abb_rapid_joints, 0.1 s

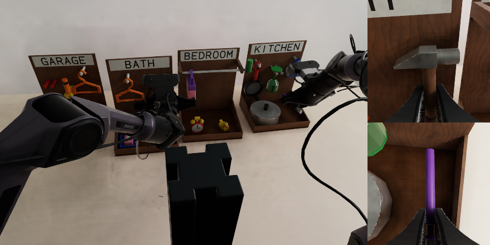R joints -25 130 -94 25 33 -45, 531 -411 55, 49 9 -87, 18 -98 0, 8. L joints -46 137 -90 -66 -49 44, 529 2 123, 98 2 -21, 2 -100 -1, 11. Camera -132 -8 579, 76 -5 -65, -7 -100 0
T_ROB_R: MoveAbsJ [-24.6,130.0,-93.8,24.7,33.4,-45.4], vmax, fine, tool0;
T_ROB_R: g_MoveTo 8.1;
T_ROB_L: MoveAbsJ [-46.4,136.9,-90.3,-65.7,-49.3,44.5], vmax, fine, tool0;
T_ROB_L: g_MoveTo 10.9;

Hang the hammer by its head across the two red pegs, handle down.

T_ROB_R: g_MoveTo 0.0;
T_ROB_L: MoveAbsJ [-46.5,135.9,-89.8,-65.4,-50.0,44.4], vmax, fine, tool0;
T_ROB_L: g_MoveTo 0.0;
